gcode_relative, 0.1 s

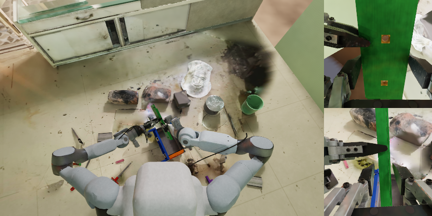R 450 -12 358, 53 41 -74, 54 -84 -8, 31. L 482 13 343, 55 -83 -8, 34 32 -88, 70. Camera 46 15 1509, 41 -2 -91, 0 -100 2

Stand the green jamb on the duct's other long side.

T1 G91 G1 X-0.3 Y0.7 Z0.0 A0.1 B0.4 C0.4 S0.0
T2 G91 G1 X0.0 Y0.0 Z0.0 A0.0 B0.0 C0.0 S29.6
